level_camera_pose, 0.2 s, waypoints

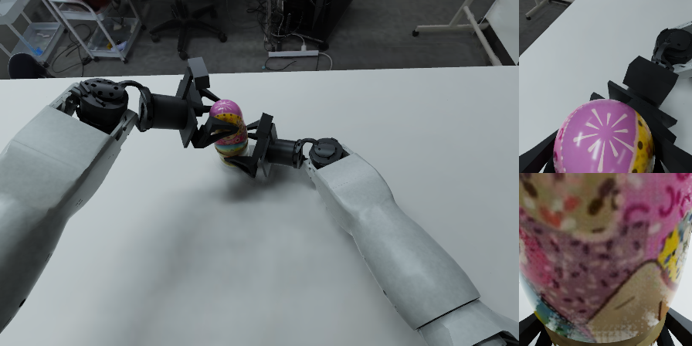R -76 509 321, -96 14 26, 26 -1 97, 73. L -77 406 321, 80 53 29, 35 0 -94, 62. Camera 559, -3 90 44, 100 3 0
R481627330404514526526499597073 L481602330580553529535500406062

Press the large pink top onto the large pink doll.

R481627330404514526526500597032 L481604330580552530535501406021
